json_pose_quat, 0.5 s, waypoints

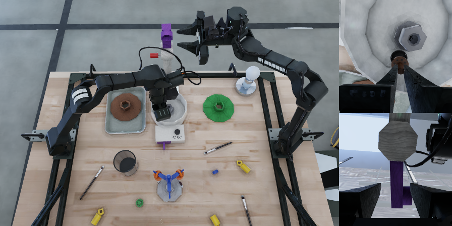R 292 -28 369, -3 100 0, -100 -3 -8, 48. L 178 62 63, 0 0 -100, -96 -29 0, 10. Camera -294 4 1020, 42 1 -91, 0 -100 -1
{"right": {"position": [0.292, -0.028, 0.369], "rotation": [0.513, -0.524, 0.473, 0.488], "gripper": 0.048}, "left": {"position": [0.178, 0.062, 0.063], "rotation": [0.000, 0.804, -0.594, 0.003], "gripper": 0.010}}

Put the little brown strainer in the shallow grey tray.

{"right": {"position": [0.292, -0.028, 0.368], "rotation": [0.513, -0.525, 0.472, 0.488]}, "left": {"position": [0.176, 0.063, 0.195], "rotation": [0.063, 0.797, -0.590, 0.114], "gripper": 0.000}}
